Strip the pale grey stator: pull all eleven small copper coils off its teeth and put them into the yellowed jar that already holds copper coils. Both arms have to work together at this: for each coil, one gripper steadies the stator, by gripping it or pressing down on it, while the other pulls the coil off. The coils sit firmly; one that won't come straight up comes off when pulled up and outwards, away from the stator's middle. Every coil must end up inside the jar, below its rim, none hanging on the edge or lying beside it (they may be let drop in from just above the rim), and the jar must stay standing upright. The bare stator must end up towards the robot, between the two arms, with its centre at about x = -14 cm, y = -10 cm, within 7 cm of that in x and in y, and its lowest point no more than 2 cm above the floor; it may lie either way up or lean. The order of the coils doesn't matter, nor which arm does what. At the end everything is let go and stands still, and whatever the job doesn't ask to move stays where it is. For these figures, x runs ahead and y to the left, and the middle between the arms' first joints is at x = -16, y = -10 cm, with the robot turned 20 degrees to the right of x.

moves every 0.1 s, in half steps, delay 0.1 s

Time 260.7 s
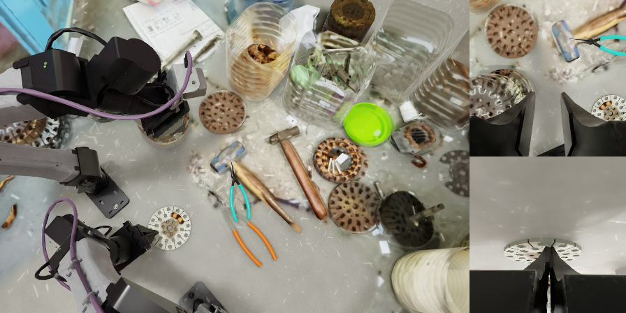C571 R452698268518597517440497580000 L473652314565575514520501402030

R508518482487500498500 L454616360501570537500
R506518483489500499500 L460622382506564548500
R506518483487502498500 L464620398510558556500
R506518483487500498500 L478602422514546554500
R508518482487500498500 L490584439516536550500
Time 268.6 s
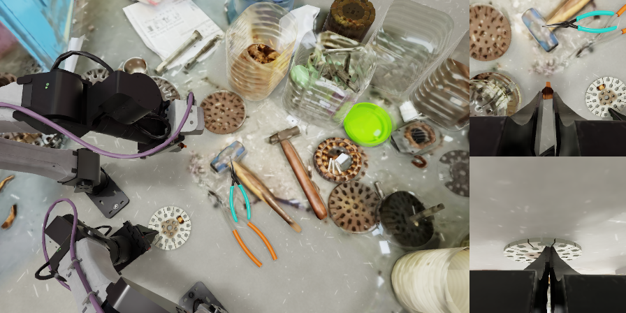C571 R453698268518597518440497580000 L475649316566573516520504402011

R507518480489502499500 L582402674504442472490
R505518482489500499500 L589418681504450475490
R505518482487500498500 L593422683507456475490
R507518480487502498500 L605434681507464475490
R505518482489502499500 L613448678507470478490
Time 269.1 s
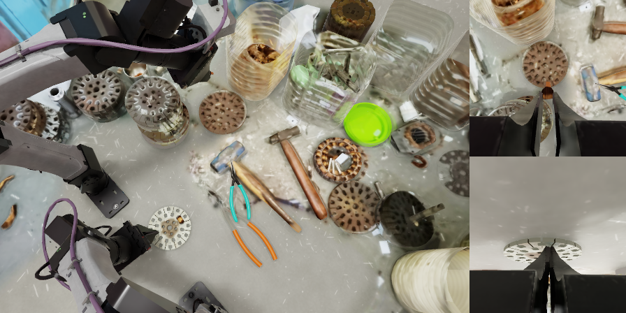C571 R453698268518597518440497580000 L492638352560570538552502414011

R505518482489500499500 L614468664507478480490
R505518482489500499500 L613480651508482482490
R505518482489502499500 L600488625508488482490
R507518480489502499500 L594488609508490482490
R507518480487502498500 L575488589509492483490
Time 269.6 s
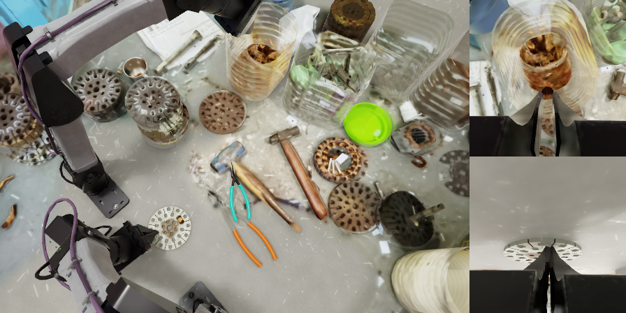C571 R453698268518597518440497580000 L513640379559568545560502420011

R507518480489502499500 L562488574509494483490
R505518482489502499500 L541488554506494486490
R507518480487500498500 L532484547506494486490
R505518482489502499500 L505494523500494494490
R505518482489502499500 L480508499491496505490
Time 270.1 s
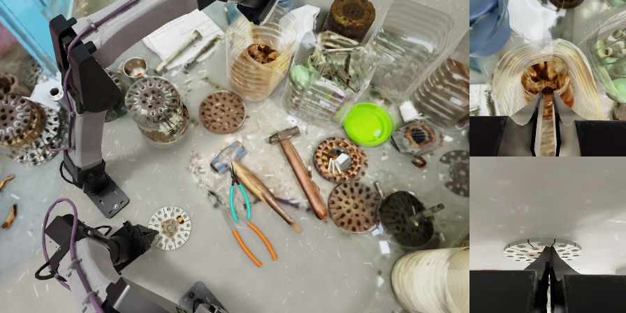C571 R453698268518597518440497580000 L522642386560565546560502420011

R505518482489500499500 L476508497491496505490
R507518480487500498500 L480504499493496504490
R507518480487502498500 L488496505
R505518482489502499500 L492492510
R505518482489502499500 L494488511500496494490
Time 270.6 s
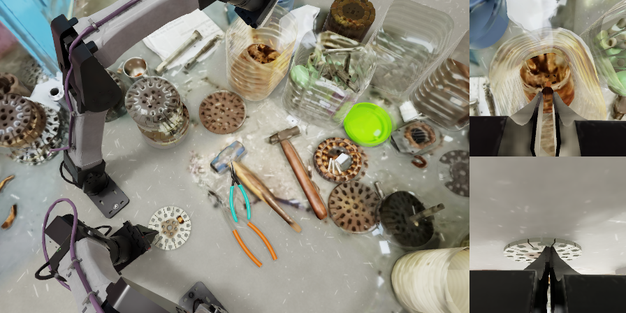C571 R453698268518597518440497580000 L520645384557570544560501420011

R505518482489502499500 L494488511500496494490
R507518480487500498500 L494488511500496494490
R505518482489500499500 L495488513500496494490
R505518482489502499500 L495488513500496494490
R507518480487502498500 L495488513500496494490
R507518480487500498500 L495488513500496494490
R505518482489500499500 L495488513500496494490
R507518480489502499500 L495488510500496494490
R505518482489502499500 L500488506
R507518480487502498500 L501488501
R505518482489500499500 L504488499
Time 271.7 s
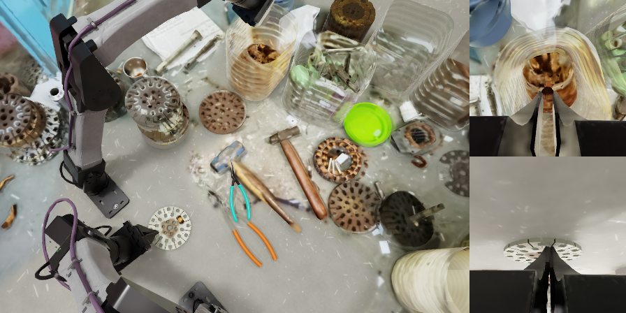C571 R453698268518597518440497580000 L518645386556570545562501421011

R507518480489500499500 L503488500
R505518482489502499500 L503488500
R505518482487500498500 L504488499
R505518482489502499500 L503488500
R507518480489502499500 L503488500
R507518480487502498500 L503488500
R505518482489500499500 L504488499
R505518482489502499500 L503488500502500496532
R505518482489502499500 L503490500502500496532
R507518480487502498500 L503488500503500497526
R507518480487500498500 L503488500
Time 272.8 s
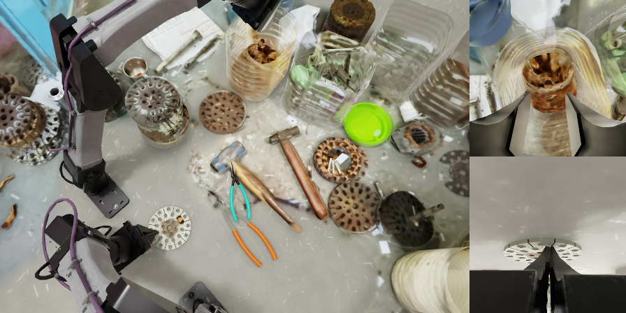C571 R453698268518597518440497580000 L518645386556570545562501421042

R505518482489502499500 L503488500
R505518482489502499500 L504488499
R507518480489502499500 L504488499
R507518480487500498500 L500476494505502493500
R507518480487502498500 L498464491506502489500
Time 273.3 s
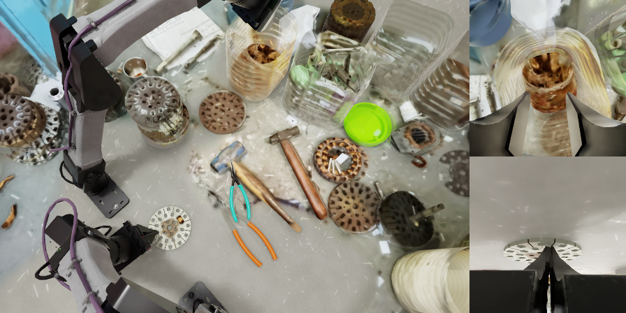C571 R453698268518597518440497580000 L518645386556570545562501421042

R505518482489502499500 L480464475505502493500
R507518480489502499500 L464464460504504496500
R507518480487502498500 L438464435501506501500
R505518482487500498500 L422470417498510507500
R505518482489502499500 L409474394501518510500
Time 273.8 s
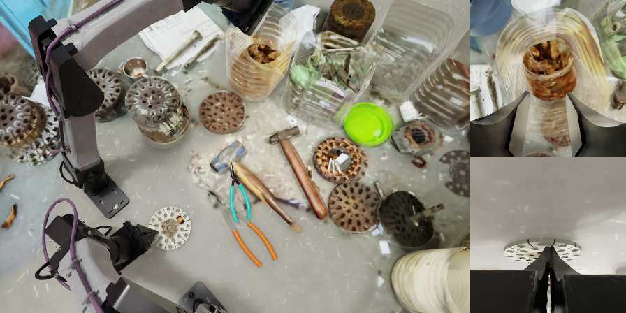C571 R453698268518597518440497580000 L510642379556570544562501421042

R507518480489502499500 L398482376502524511500
R507518480489500499500 L394496345506538516500
R507518480487502498500 L398502325509550516500
R505518482489502499500 L406520310513566518500
R505518482489500499500 L410534306515578519500
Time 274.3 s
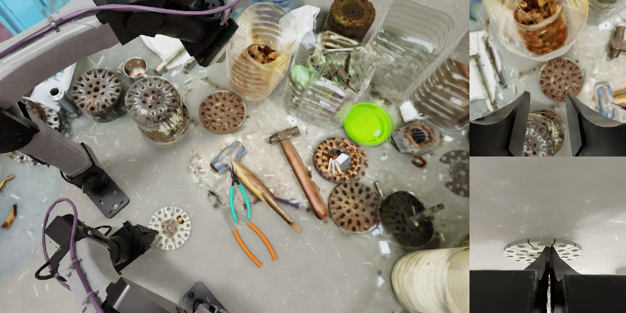C571 R453698268518597518440497580000 L489638352559572537545509411042

R505518482489500499500 L421556309516588521500
R507518480487502498500 L430570313515596522500
R507518480487502498500 L441586324513598526500
R505518482489500499500 L447594332511600530500
R505518482489502499500 L454610345509598540500
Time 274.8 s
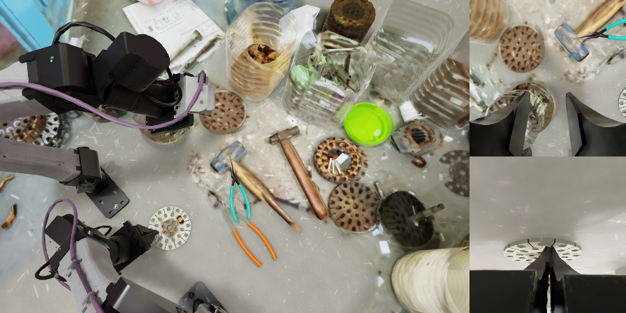C571 R453698268518597518440497580000 L477649316564576509489521403042

R507518480487502498500 L455624355506594548500
R505518482487502498500 L454632369509586557500
R505518482489500499500 L453638380510580564500
R505518482489500499500 L461626398510566564500
R505518482489502499500 L469612412510552561500
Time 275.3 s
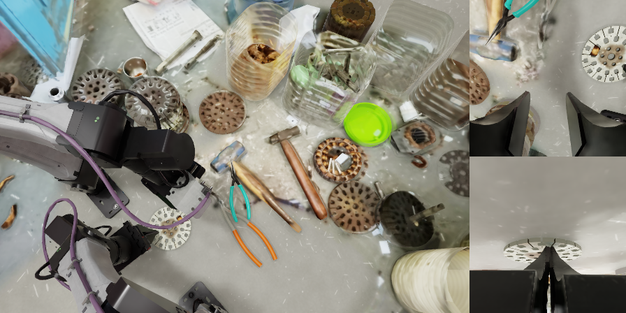C571 R453698268518597518440497580000 L474671290534593486435513425042

R505518482489502499500 L468600435510538556500
R507518480487502498500 L470588446510530550500
R507518480487500498500 L475570461508524541500
R505518482489500499500 L477560469508518536500
R507518480489502499500 L480542478503514527500
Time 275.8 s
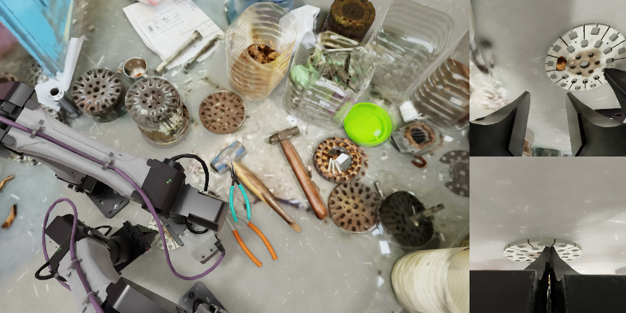C571 R453698268518597518440497580000 L471690281501600492422496438042

R507518480489502499500 L481530485502512520500
R505518482489502499500 L492516485498508507500
R507518480487502498500 L505508485496506498500
R507518480487500498500 L502506485496506498500
R505518482489500499500 L495504488496506501500
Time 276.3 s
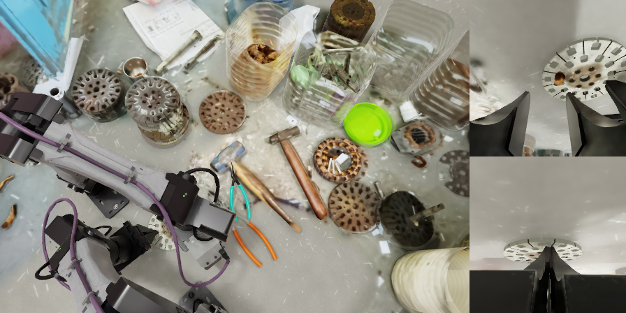C571 R453698268518597518440497580000 L473693279499600492421495439042

R505518482489502499500 L489504491498506504500
R505518482489502499500 L483504494498506507500
R505518482489500499500 L480504493500506508500
R507518480487502498500 L480504493500506508500
R505518482489502499500 L480504493500506508500
R507518480489500499500 L480504493500506508500
R505518482489502499500 L480504493500506508500
R505518482489502499500 L480504493500506508500
R507518480487502498500 L482504495500506508500
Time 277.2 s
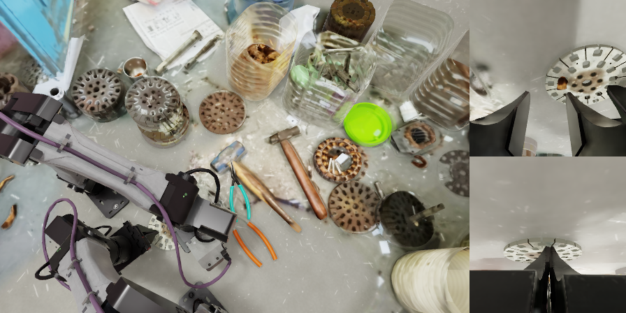C571 R453698268518597518440497580000 L473693279501600492421496439042

R507518480489500499500 L482504498500504508500
R505518482489502499500 L484504501500504508500
R505518482489502499500 L484504501500502508500
R507518480487500498500 L484504501501502507500
R507518480487500498500 L479512503504502510500
R507518480487502498500 L471520504504504513500
R505518482489502499500 L467524505505504514500
R505518482489502499500 L466524507505504514500
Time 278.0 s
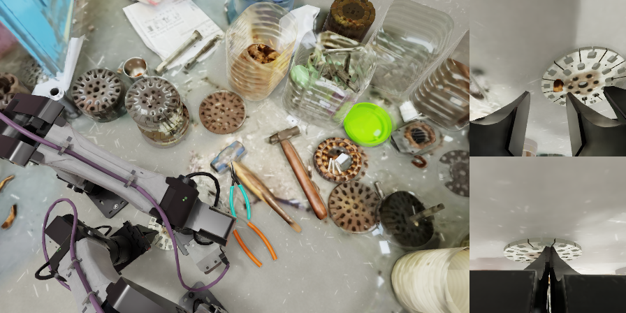C571 R453698268518597518440497580000 L473694278499600492420494441042

R505518482489500499500 L477522502504504513500
R505518482489500499500 L493520498504502510500
R505518482489502499500 L496522498505502512500
R507518480487502498500 L499522499504502510500
R505518482489500499500 L500512500503500506500
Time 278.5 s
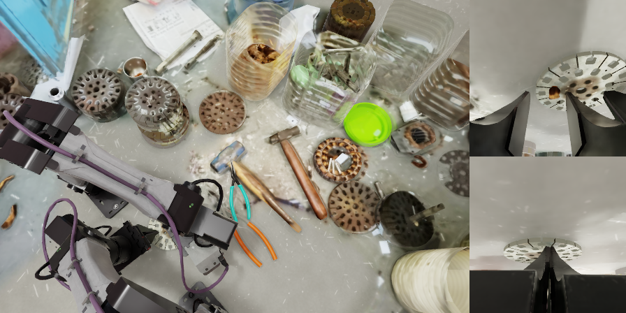C571 R453698268518597518440497580000 L471698278493600494420491441042

R505518482489502499500 L500506503
R505518482489502499500 L500506503
R505518482489502499500 L500506503
R507518480489500499500 L499506501
R505518482489502499500 L500506503
R507518480487502498500 L500506503
R507518480489500499500 L499506501
R505518482489502499500 L500506503
R505518482489502499500 L500506503
R507518480487502498500 L499506501
R505518482489502499500 L500506503
R505518482489502499500 L500506503
R505518482489500499500 L499506501
R507518480487500498500 L499506501
R507518480487502498500 L500506503500500500460
R507518480489502499500 L500506503500500500460
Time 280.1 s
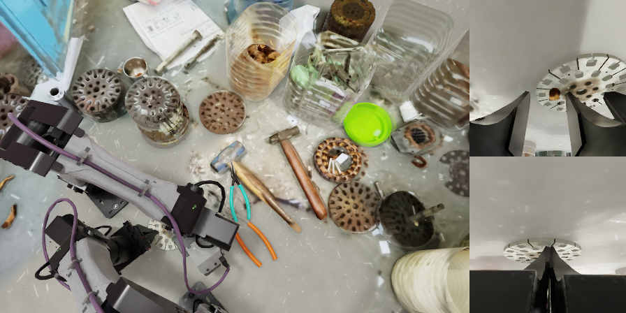C571 R453698268518597518440497580000 L471698278492599494419490442026

R507518480487502498500 L500506503501500499475
R505518482489500499500 L486510499500498506488
R505518482489500499500 L484510501500498506488
R505518482489502499500 L484510501500498506488
R507518480489502499500 L490506504500498506490
R505518482489500499500 L495502507500498506490
R507518480489500499500 L497494508500498506490
R505518482489500499500 L497486508500498506490
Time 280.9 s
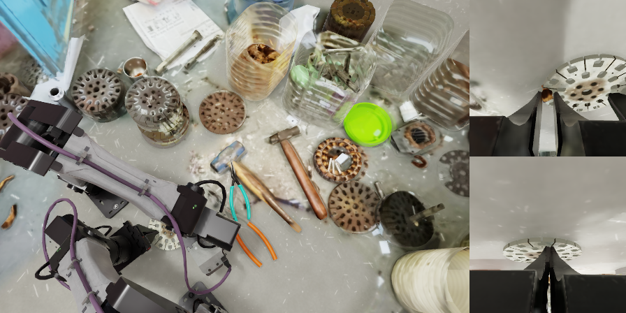C571 R453698268518597518440497580000 L473698278495600495419493442013

R505518482489502499500 L497474508500498506490
R505518482489502499500 L492466510498498507490
R507518480489500499500 L487472512500498508490
R507518480489500499500 L482480513500498508490
R505518482489500499500 L481486512501500507490
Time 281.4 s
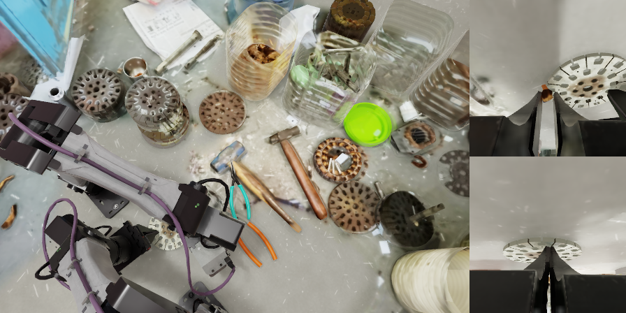C571 R453698268518597518440497580000 L475695277495600495419493442013

R507518480489500499500 L484486512501498507490
R507518480489500499500 L485486511500498506490
R505518482489502499500 L485486511
R505518482489502499500 L487486509
R507518480489500499500 L487486509
R507518480489500499500 L488486511
R507518480489500499500 L488486511
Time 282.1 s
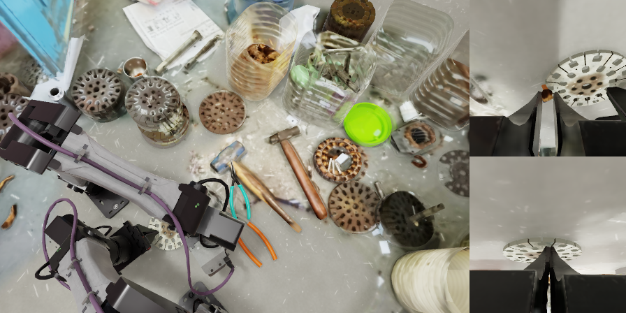C571 R453698268518597518440497580000 L474695278494600495419492442013

R507518480489502499500 L491488508
R505518482489500499500 L491488505
R505518482489500499500 L493488504
R505518482489502499500 L494488505
R507518480489502499500 L494488505
R505518482489500499500 L493488504
R507518480489500499500 L494488505
R507518480489500499500 L494488505
R505518482489502499500 L493488504
R505518482489500499500 L494488505
R505518482489500499500 L494488505
R505518482489500499500 L491468508496498493490
R505518482489502499500 L491448511492496485490
R505518482489500499500 L493418522487492471490
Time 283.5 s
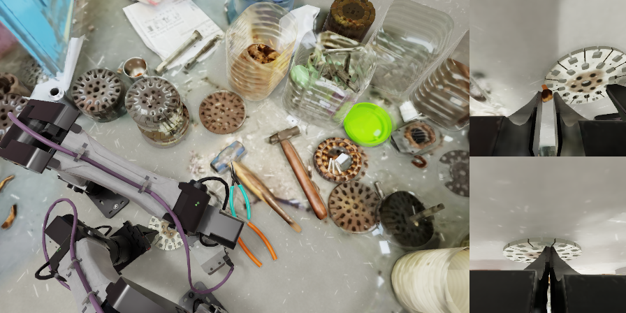C571 R453698268518597518440497580000 L474692278496600494419493442013

R507518480489500499500 L491404532485486462490
R507518480489500499500 L490394552487476455490
R505518482489500499500 L494392565485466451490
R502500490494500500500 L506380587484450444490
R499484499500500500500 L516372601485438438490
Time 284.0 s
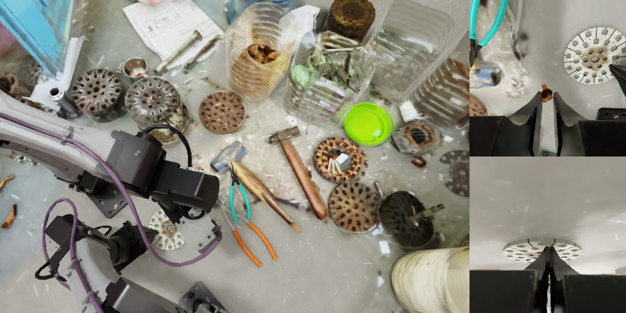C571 R453698268518597518440497580000 L477668288533593485431513429013

R496462493 L521380616486426443490
R491440487 L525388623486420448490
R480414466 L542402635487414455490
R468392453 L553412644488410460490
R465396440 L564414660489408461490
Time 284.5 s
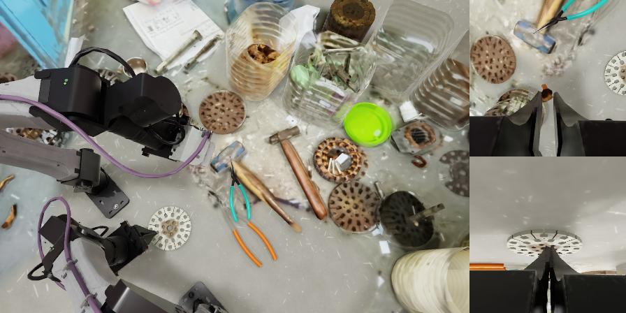C571 R450692266519597517440498580000 L478650312561579503480519404013

R473408435 L572414675489406461490
R490432444 L583420692490408463490
R498444456496506501500 L589426703490412463490
R501456472497506503500 L600440706493422466490
R501460480498504504500 L606454703495430467490
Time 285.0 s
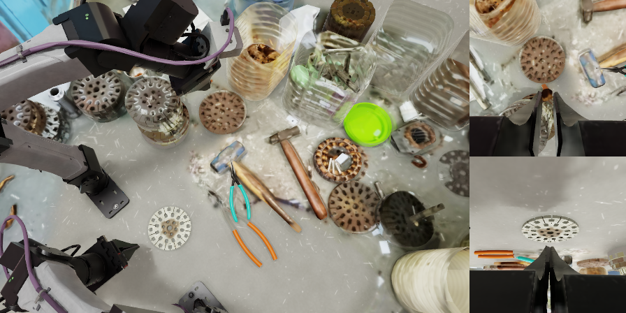C571 R446684258521596518440498580000 L492640348560574531537508407013

R497464484498502507500 L611470688500446470490
R495464486498500507500 L613482675503456473490
R494466487498500507500 L606488650508468476490
R494464487498500507500 L600494631511476479490
R492464488500500508500 L580494603512484481490
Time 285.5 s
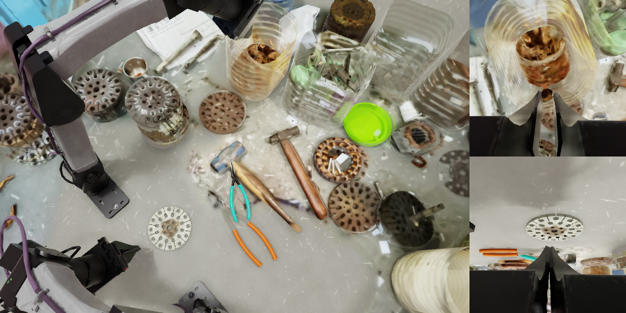C571 R447684258522596518441499581000 L512642377558571541558500418013

R492466488500498508500 L569490588514486482490
R492466488500498508500 L550488570513488485490
R492466488498498507500 L541484560513490485490
R493466490498498507500 L510496532504492496490
R493466490500498508500 L487508509497492506490
